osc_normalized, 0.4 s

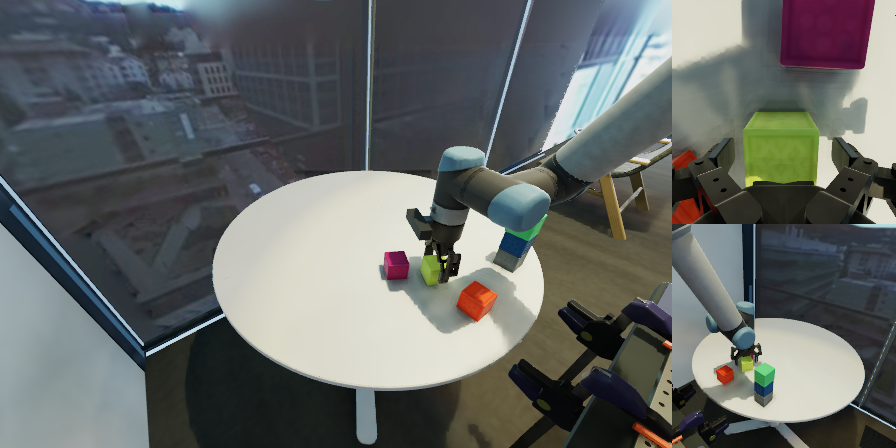R 527 28 33, 0 0 -100, 87 -50 0, 85. Camera 275 490 505, 69 -45 -57, -57 -82 -4

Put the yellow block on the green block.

[-0.002, 0.001, 0.005, 0.000, 0.000, 0.000, -0.05]
